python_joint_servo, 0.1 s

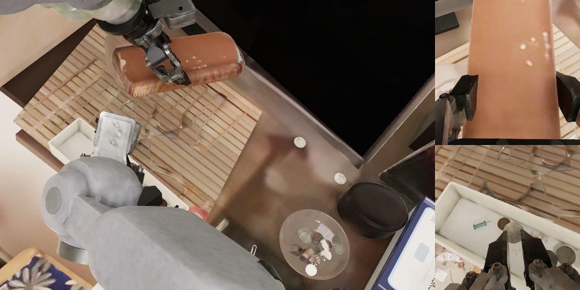R joints -143 -87 87 80 139 -9 39, 600 153 47, 54 27 -80, 45 -89 0, 15. L joints 135 68 -72 -54 -112 26 18, 771 161 123, 50 -34 -80, -56 -83 0, 62. Camera 225 -63 820, 55 12 -83, 52 -82 23
right.servo_j([-2.493, -1.527, 1.512, 1.390, 2.433, -0.164, 0.677])
right.gripper.move(0.015)
left.servo_j([2.364, 1.184, -1.260, -0.939, -1.947, 0.445, 0.322])
left.gripper.move(0.062)

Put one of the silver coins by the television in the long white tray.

right.servo_j([-2.575, -1.517, 1.564, 1.348, 2.355, -0.191, 0.697])
right.gripper.move(0.000)
left.gripper.move(0.053)
